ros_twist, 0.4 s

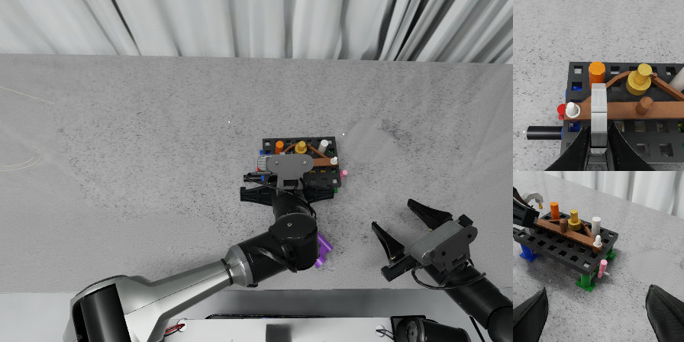R 207 -196 161, 80 46 -38, 53 -84 10, 70. L 303 1 119, 77 3 -64, 5 -100 1, 11. Camera 61 52 740, 37 0 -93, 2 -100 0

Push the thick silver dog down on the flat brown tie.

right_twist: {linear: {x: 0.000, y: 0.000, z: 0.000}, angular: {x: 0.00, y: 0.00, z: 0.00}}
right_gripper: {position: 0.070}
left_twist: {linear: {x: 0.002, y: 0.002, z: -0.020}, angular: {x: 0.00, y: 0.00, z: 0.00}}
left_gripper: {position: 0.000}
